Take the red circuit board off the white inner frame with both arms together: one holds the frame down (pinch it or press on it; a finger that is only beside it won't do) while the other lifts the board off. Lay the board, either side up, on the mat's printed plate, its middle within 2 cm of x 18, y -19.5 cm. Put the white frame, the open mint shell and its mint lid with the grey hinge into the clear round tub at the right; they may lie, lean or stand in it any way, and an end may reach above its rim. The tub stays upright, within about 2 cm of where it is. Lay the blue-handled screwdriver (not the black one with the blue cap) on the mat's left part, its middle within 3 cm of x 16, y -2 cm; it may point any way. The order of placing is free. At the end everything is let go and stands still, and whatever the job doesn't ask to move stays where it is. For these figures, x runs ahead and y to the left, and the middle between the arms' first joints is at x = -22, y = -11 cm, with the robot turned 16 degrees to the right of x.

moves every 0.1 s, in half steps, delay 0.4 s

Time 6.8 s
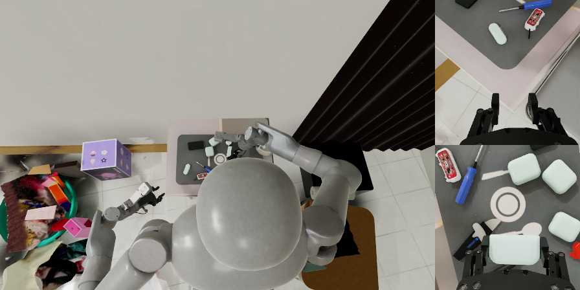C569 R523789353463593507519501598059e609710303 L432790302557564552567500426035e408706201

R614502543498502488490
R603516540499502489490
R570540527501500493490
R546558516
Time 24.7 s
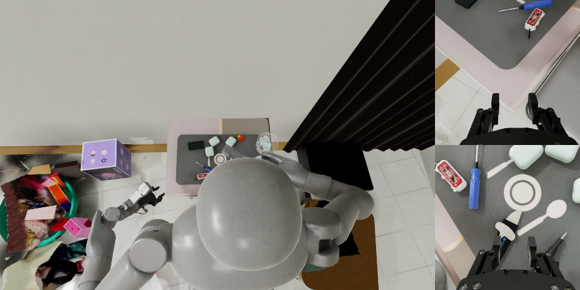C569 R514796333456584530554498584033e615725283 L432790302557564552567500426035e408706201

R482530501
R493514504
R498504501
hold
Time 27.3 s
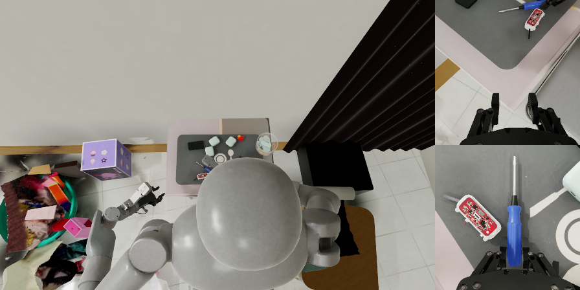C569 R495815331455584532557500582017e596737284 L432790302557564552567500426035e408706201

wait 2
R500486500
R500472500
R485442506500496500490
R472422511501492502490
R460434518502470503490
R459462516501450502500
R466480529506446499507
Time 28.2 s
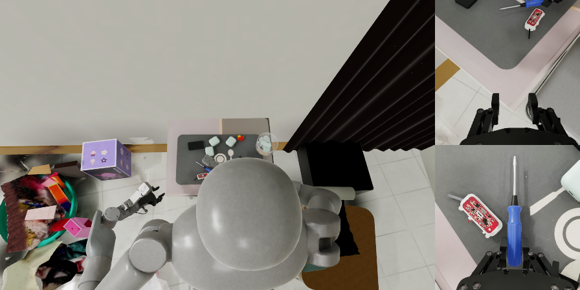C569 R495810330456585530556500583016e596735287 L432790302557564552567500426035e408706201

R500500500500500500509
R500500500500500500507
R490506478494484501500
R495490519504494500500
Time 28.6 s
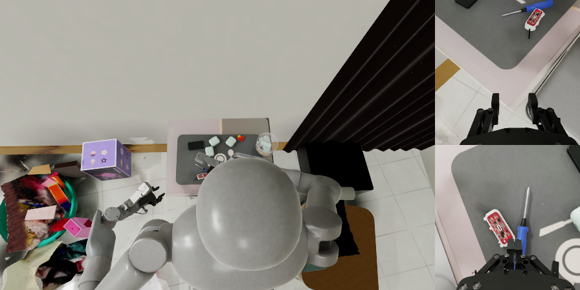C569 R486801331447583514528502596002e595729295 L432790302557564552567500426035e408706201

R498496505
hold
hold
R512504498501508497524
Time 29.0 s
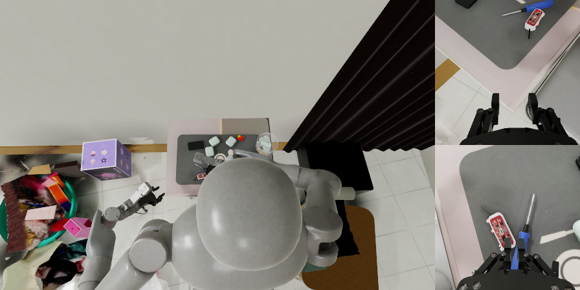C569 R487801331447584514528502596007e595727299 L432790302557564552567500426035e408706201

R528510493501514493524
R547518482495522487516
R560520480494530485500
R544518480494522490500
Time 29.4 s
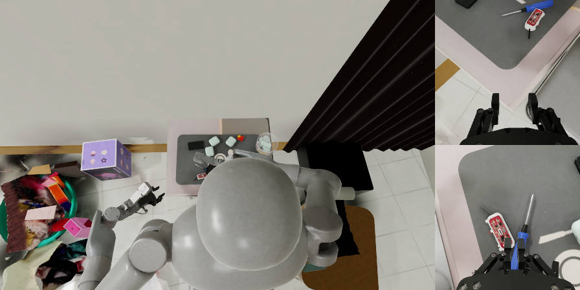C569 R487801332448584516531500595015e595728297 L432790302557564552567500426035e408706201

R527514483496514493500
R510504494499508498500
R501500493e503494505
Re504492511
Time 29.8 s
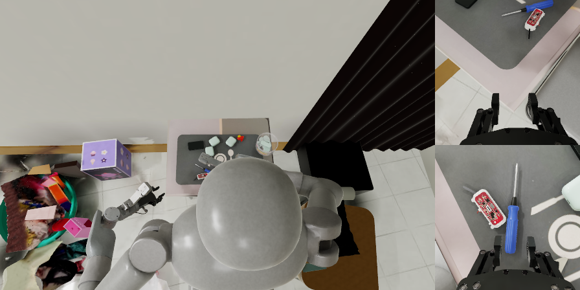C569 R498805329460589522546499589031e598732291 L432790302557564552567500426035e408706201

R503498505
hold
hold
hold
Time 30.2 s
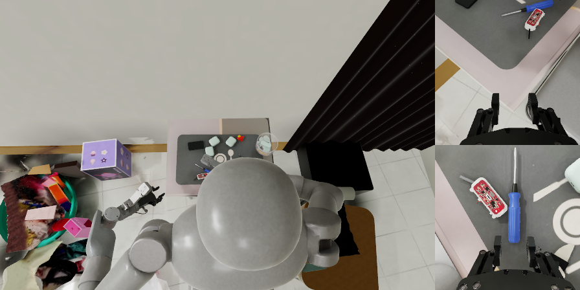C569 R499806328461589523549499587031e598733289 L432790302557564552567500426035e408706201

R493514504
R488526507
R490520503
R493516504499498498500
R491518505e488492519
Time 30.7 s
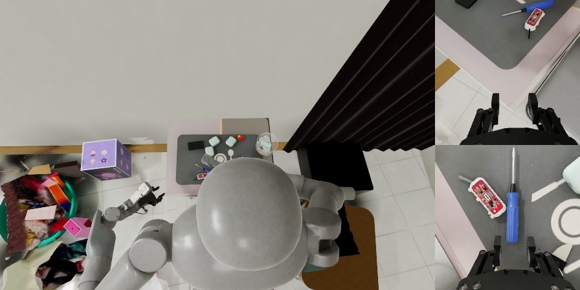C569 R499807329461589523549499587031e598732290 L432790302557564552567500426035e408706201

R490516506e488492519
R494514506
R493514504
R496510500
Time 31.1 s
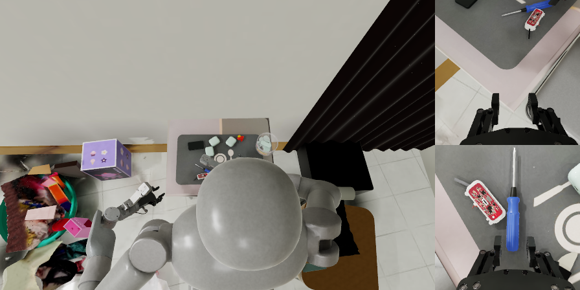C569 R497811329461590522549500587031e595733291 L432790302557564552567500426035e408706201

R495508503
R493512504
R495510503
R497504499500498500477
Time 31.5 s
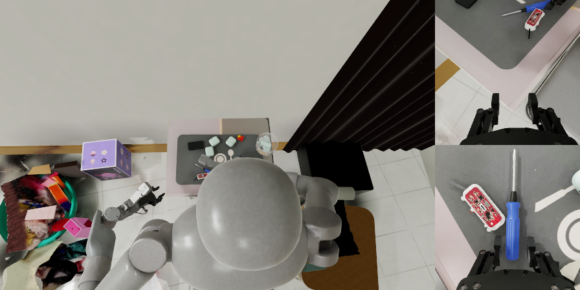C569 R496813330462590522549499587031e594732293 L432790302557564552567500426035e408706201

R500500500500500500477
R501500502500500500485
R500500500500500500492
R500500500500500500492
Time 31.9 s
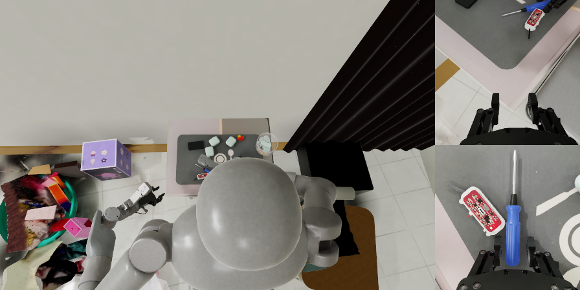C569 R495815330461590522548500588023e592732293 L432790302557564552567500426035e408706201

R500500500500500500492
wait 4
R501488502
R501476502
R490450510500498500490
R479430516500494500490
R461442520503470501490
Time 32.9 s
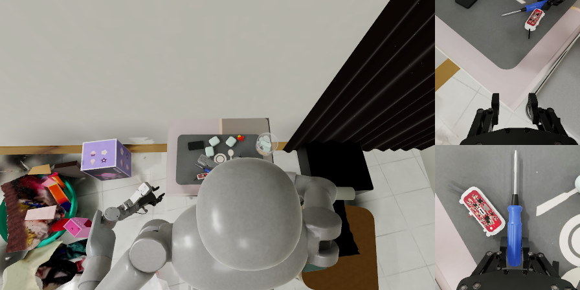C569 R495814330462590521548500588017e592732294 L432790302557564552567500426035e408706201

R451466519501448502490
R454482528504442500490
R453490531506442499490
R453500527505440497490
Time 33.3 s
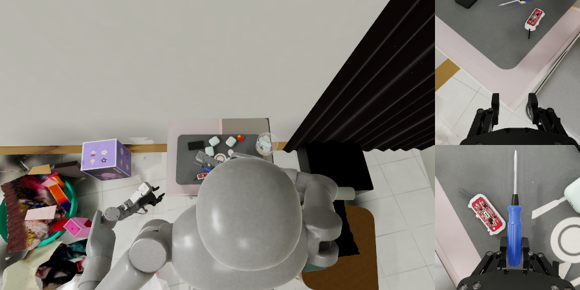C569 R491804331459590516539501592017e590727299 L432790302557564552567500426035e408706201

R453506527505440497490
R458526524503458498490
R463542521503474498490
R479548507502486499490
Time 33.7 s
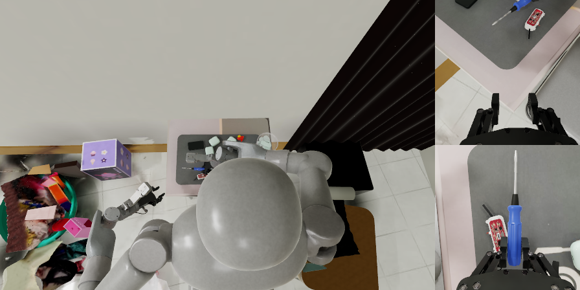C569 R480803333455589497496501600017e579714312 L432790302557564552567500426035e408706201

R490548499
R501538497
R500524496
R499510498499500498515
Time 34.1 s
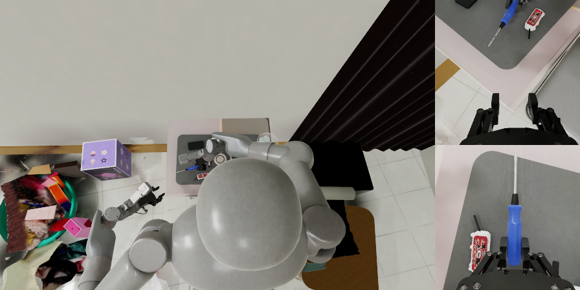C569 R473809337457590489473499596017e565710315 L432790302557564552567500426035e408706201

R500504496499500498515e501512493
R501502497500500500512e503512494
R499502494
hold
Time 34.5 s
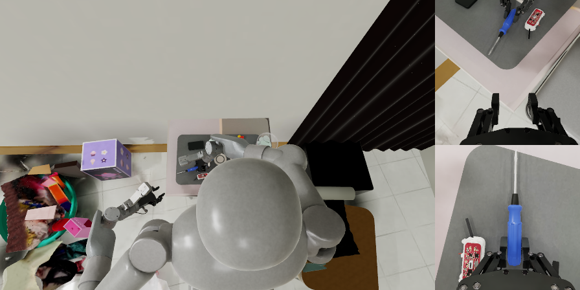C569 R473814337457590488473500596018e561713313 L432790302557564552567500426035e408706201

hold
hold
hold
hold
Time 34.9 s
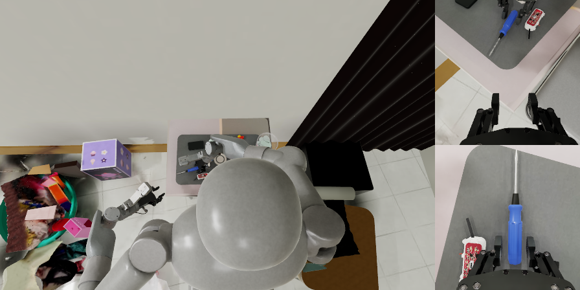C569 R473814337458590488473500596030e562714313 L432790302557564552567500426035e408706201

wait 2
R506494503498502505500 L511504507500504500500
R515486506499502510500 L525510516500510500500
R534466511496504521500 L556520537498522501500
R544448512492506530500 L582528555500530500500
R558462497491510533508 L598526571502536499500
R558478469492508534508 L602530575502538499500
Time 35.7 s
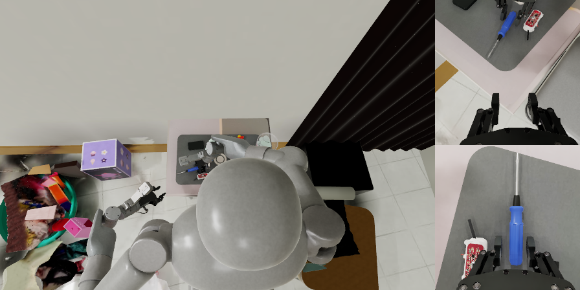C569 R474813337454588488473499596030e567714313 L435791303559564550565500424035e406709205

R547500453491506528505 L601528576504538500500
R533512456492506523500e557532459 L601526574504536500500
R515510466494504515500e532526468 L587522557503528498500
R512510477496504509500 L574520541503522498500
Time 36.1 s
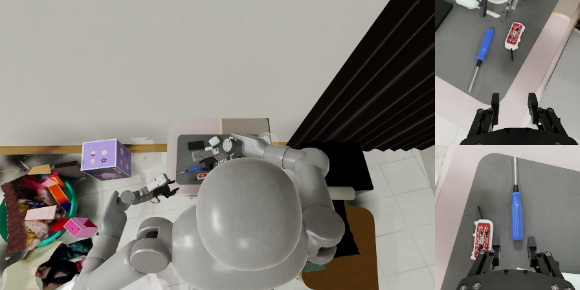C569 R483805335434574486477498597036e584716311 L454799313569565532544498410035e403719221

R504502491 L550518523502516499500
R505504497 L534510515502510499500
L516504507
L508500502
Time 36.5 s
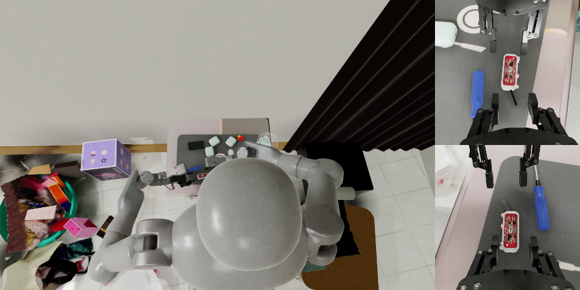C569 R487806328425564486481499598037e594720305 L471805323574565517523500403035e408731238

hold
hold
hold
hold
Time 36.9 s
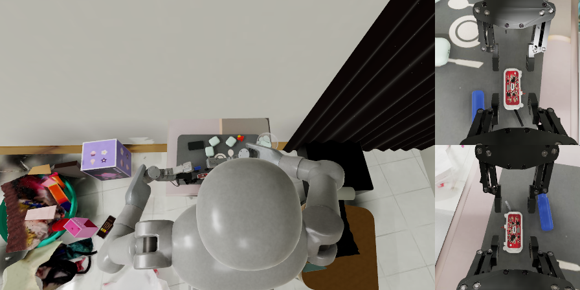C569 R488807328425564486481499598037e595721304 L475806325575564515519500402035e411734243

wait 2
R496512500 L504510500
R493522499 L510518501
R494518497 L508512502
R495516496 L506508503
R496516498 L505512504
R495516496 L505512502
R495514496 L504508502
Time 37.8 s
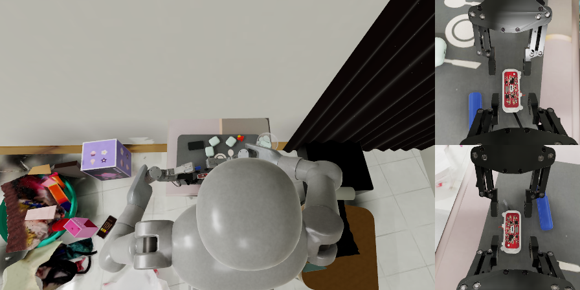C569 R487809328424564486481499598037e593722304 L477808325575564514519500402035e412735244

R495512496 L504508502
R495508496 L504506502
R495510496 L504506502
R496512498 L504506502e496498509
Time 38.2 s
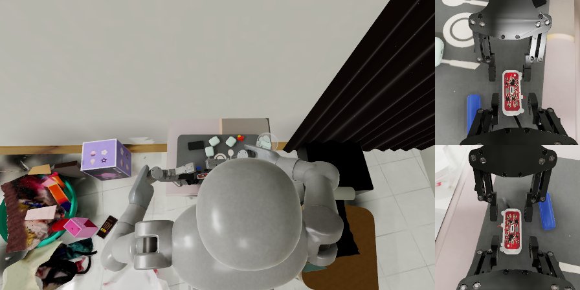C569 R486812328424564486481499598037e591723304 L477811325575564514519500402035e413736244

R498508497 L502504503e495496507
R498504497497500499476 L497502502500500500475
R498502497497500499476 L497500502500500500475
R499502498499500498484 L498500501500500500484
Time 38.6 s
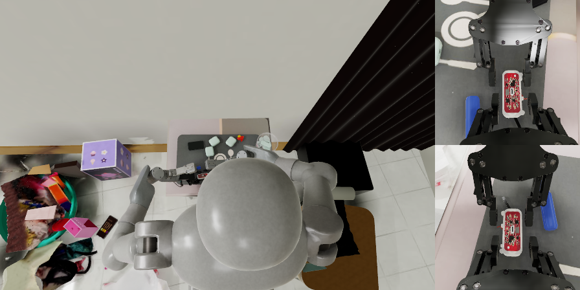C569 R486814328424564486481499598037e590724304 L479812325575564515519500402035e414736245

R500500500500500500491 L497500499500500500491
R500500500500500500491 L497500499500500500491
R500500500500500500491 L500500500500500500491
hold
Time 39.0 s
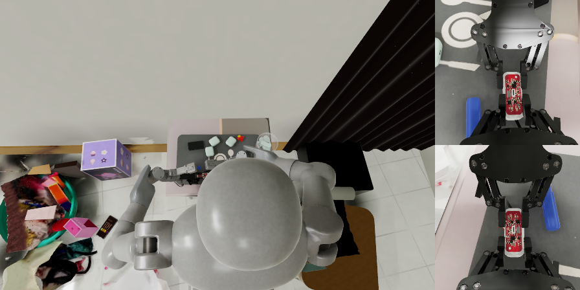C569 R485814328425564485481500598022e589724303 L479812325575564514519500402019e413736246

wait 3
L497494499
L497486499
L495468498
L493456499
L490452499
L490452499
R513490502 L494452501
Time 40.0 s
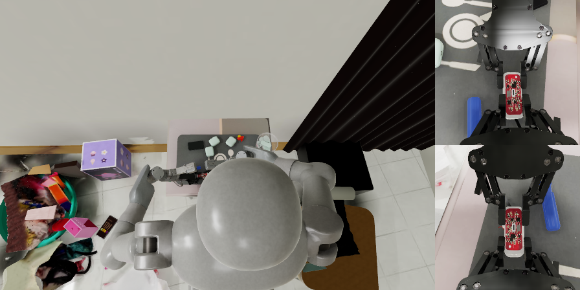C569 R485814328424564485481500598022e589724303 L478809325576564514519500402019e412735245

R526480506 L495450503
R558456513 L512456516500492500490
R583436520 L526466529500484500490
R603434536 L545484539500474500490
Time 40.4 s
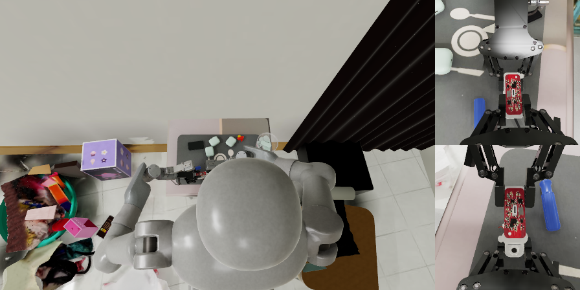C569 R486814328425564485481500598022e592723303 L477799325576564514519500402019e408732243

R611438543502502499490 L553498546502468499490
R616448554502502495490 L560506542501468497490
R615456561503500494490 L559508540499468498490
R614462567503500494490e540472482 L559510540501468497490
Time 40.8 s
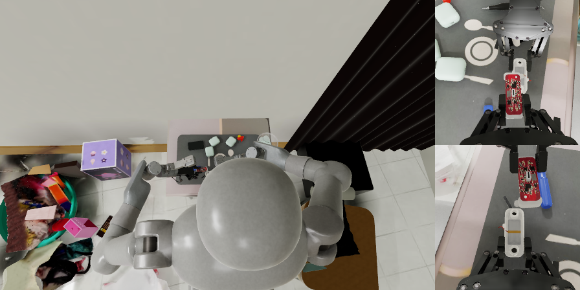C569 R502804331425564485481501598022e604716303 L480793331572565523531500405019e410733242

R617468569503502494490e531480482 L560510542501468497490
R615472569503502494490 L557526537499470498490
R616474568502502492490 L552538535501472497490
R613470570503502494490 L538552522499484498490
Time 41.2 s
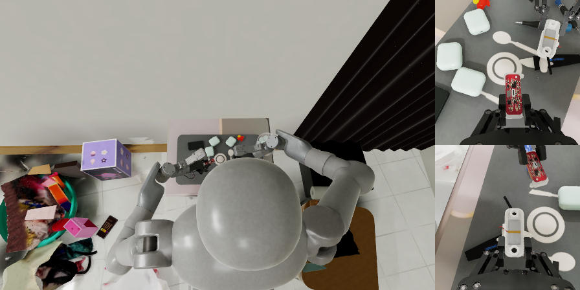C569 R526795342428568485480501598022e615707301 L491796340565565541553501415019e420740241

R615470569503502494490 L526560510
R604480563503502494490 L509552508
R593490560504502495490 L503544505
R566520543 L502528503
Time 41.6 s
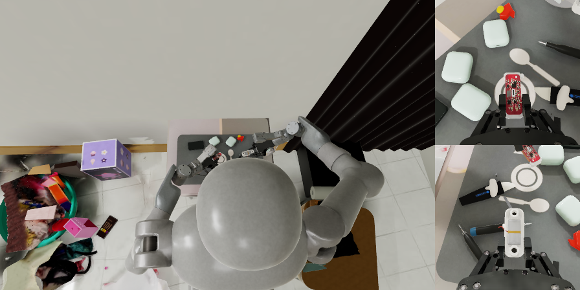C569 R550790355431571485480501598022e618703300 L501803347557564552567500426019e432746241

R545544530 L501516502
R518554511 L502506503502500499514
R502552503 L499502503500500500512
R495536498 L499500503500500500508
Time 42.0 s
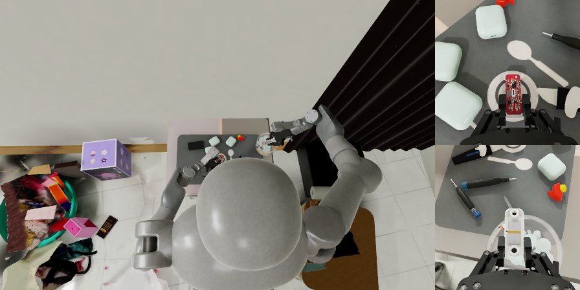C569 R570789366434574488481499598022e614704304 L502813348557565551568499426019e436747243

R494522497
R499510498500500500514
R497504499498500501512
R499500498498500501509
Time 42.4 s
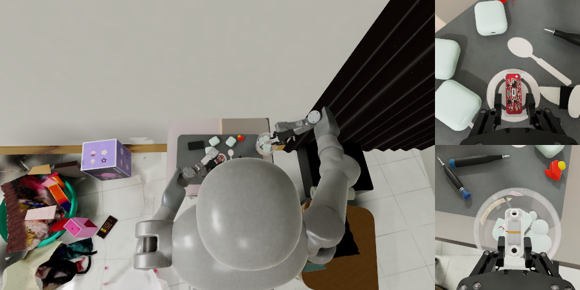C569 R572798368434574488481499598022e603709308 L502814348557564552567500426029e436748244

hold
hold
hold
hold
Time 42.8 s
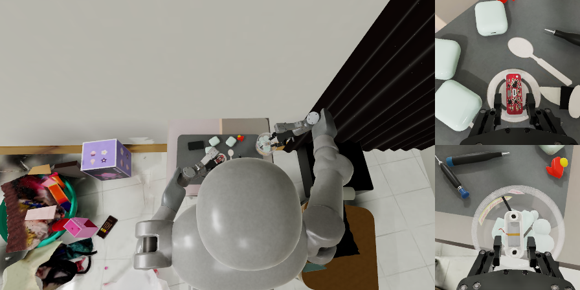C569 R572800368434574488482500598033e599711309 L502814348557564552567500426029e436748244

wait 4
R500486500 L500484500
R500472500 L500470500
R515446503 L488446491
R525426504 L477428479
R530440508 L476442477
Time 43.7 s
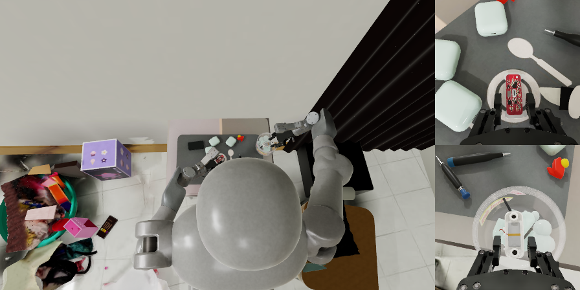C569 R571798367433574487481500598033e602709308 L502812348557564552567500426029e435747243

R525462507 L480464481
R511482503 L489486488
R504494502e505486502 L494496494
L498502497
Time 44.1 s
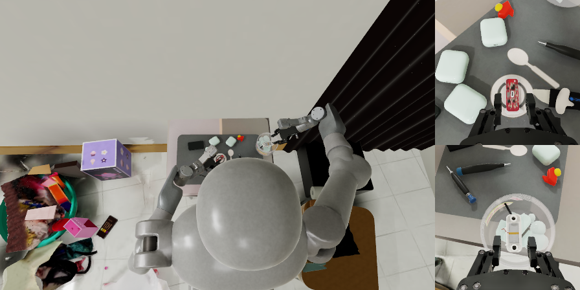C569 R575787368434574487481500598033e611703306 L499800346557564552567500426029e432746240

hold
hold
hold
hold
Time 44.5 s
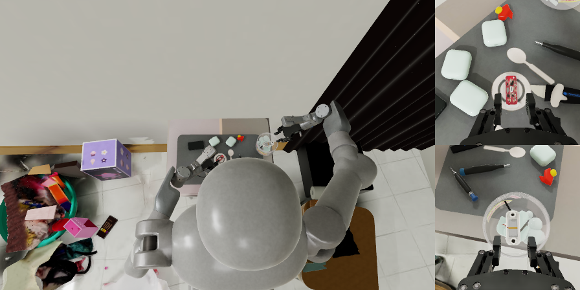C569 R577784368434574487481500598033e613701306 L498798345557564552567500426029e430745238

hold
hold
hold
hold
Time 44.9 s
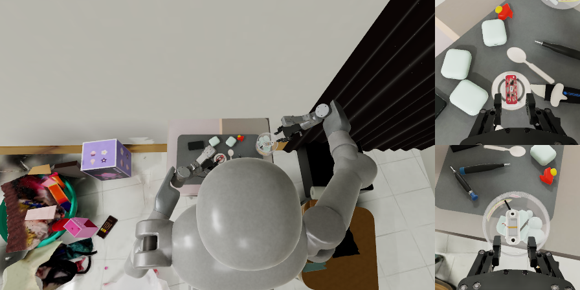C569 R577784369434574487481500598033e613700306 L498798344557564552567500426029e430745238

hold
hold
hold
hold
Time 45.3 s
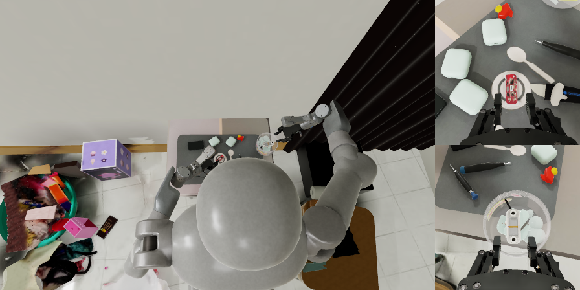C569 R577785368434574487481500598033e613701306 L498799344557564552567500426029e430745238

hold
hold
hold
hold
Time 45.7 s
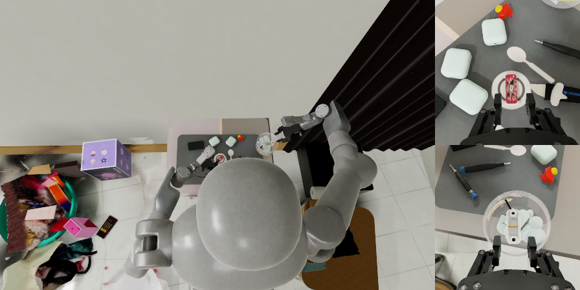C569 R577785368434574487481500598033e613701306 L498799344557564552567500426029e430745238

hold
hold
hold
hold
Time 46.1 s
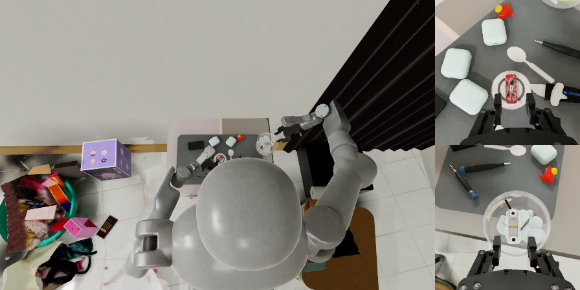C569 R577785368434574487481500598033e613701306 L498799344557564552567500426029e430745238

done
